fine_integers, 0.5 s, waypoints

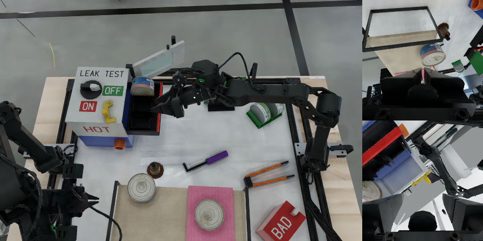R 123 87 262, -14 96 -25, -79 5 62, 68. L -170 243 272, 16 -57 -81, 98 -3 21, 0. Camera -304 9 1034, 43 0 -90, -1 -100 -1
12291,8680,26189,-10748,19043,15802,6767,-17049,24259,27156,18857,17222,-3792,0

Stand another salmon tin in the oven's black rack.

-926,11262,19301,-6875,22172,21241,6778,-17047,24260,27160,18847,17232,-3799,0
